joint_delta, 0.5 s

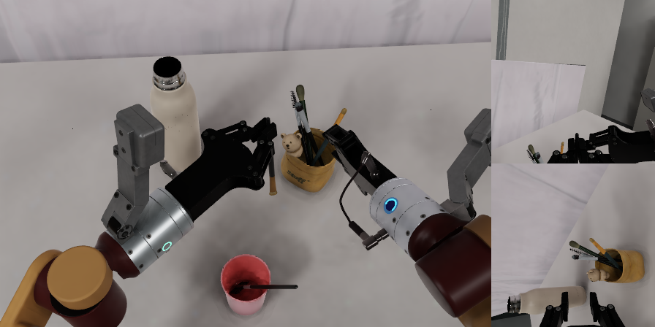R joints 25 22 -30 -108 102 -2 -57, 561 -92 185, 85 25 -47, -34 -43 -84, 26. L joints -22 28 27 -97 -45 11 -22, 543 -2 257, 62 -78 6, -78 -61 12, 4. Camera 168 60 782, 53 -5 -85, -9 -100 0

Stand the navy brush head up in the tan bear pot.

R443425550456526376505501 L498394455583390491535496
